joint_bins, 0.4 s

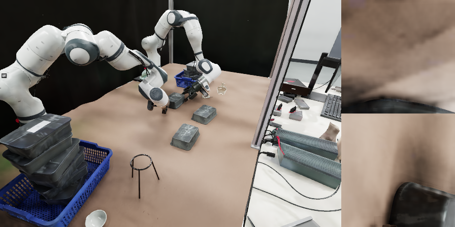R joints 33 51 21 -96 72 149 141, 376 110 21, -26 74 -62, -19 60 78, 0. L joints -5 39 -7 -113 -40 112 -28, 415 282 20, -56 -56 -61, 71 -71 0, 87. Camera 948 -853 630, -42 75 -51, 87 49 0

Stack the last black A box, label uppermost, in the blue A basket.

128 128 128 128 128 128 128 0 128 128 128 128 128 128 128 255
